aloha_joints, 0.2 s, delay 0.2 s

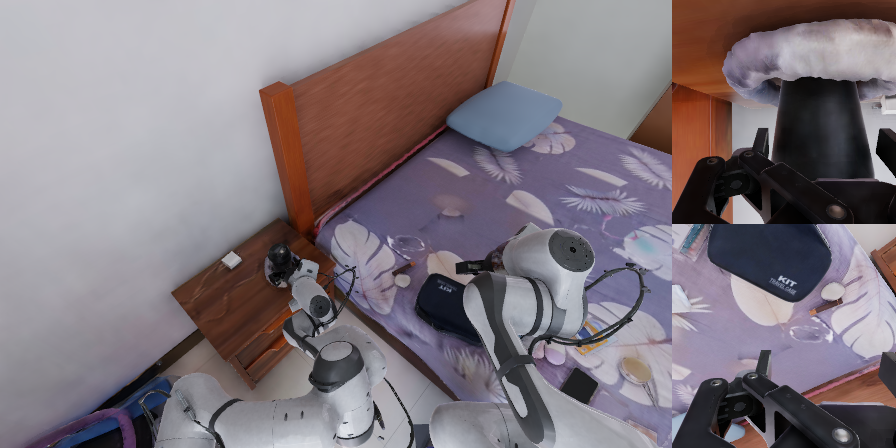R joints -4 -63 -7 -161 -2 126 -8, 346 -361 401, 47 1 -88, 3 100 2, 89. L joints -87 81 52 -116 -104 191 5, 616 207 62, 77 45 -45, -50 87 2, 89. Camera -106 -4 1115, 66 0 -75, -2 -100 -2
[-1.515, 1.418, 0.903, -2.021, -1.823, 3.341, 0.080, 1.00, -0.072, -1.102, -0.116, -2.808, -0.031, 2.192, -0.132, 1.00]

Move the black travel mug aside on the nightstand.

[-1.502, 1.496, 0.934, -1.974, -1.872, 3.279, 0.071, 1.00, -0.072, -1.102, -0.116, -2.808, -0.031, 2.192, -0.132, 1.00]
